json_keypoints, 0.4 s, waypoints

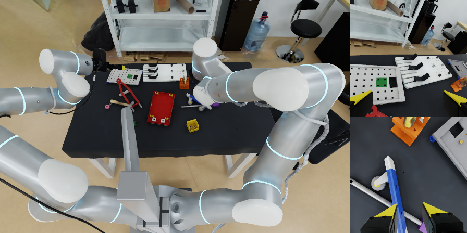R 617 -202 114, 21 -8 -97, 66 -72 20, 29. L 697 278 206, 59 -50 -63, -33 -87 37, 85. Camera -115 -42 965, 55 -1 -84, 1 -100 2
{"right": {"points": [592.3, -192.2, 231.1, 601.2, -184.5, 109.2, 633.6, -220.1, 119.2]}, "left": {"points": [625.7, 338.3, 282.5, 679.1, 232.9, 225.9, 714.1, 324.1, 186.9]}}

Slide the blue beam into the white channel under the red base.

{"right": {"points": [577.1, -145.0, 213.7, 578.9, -162.2, 92.6, 614.9, -190.1, 106.4]}}
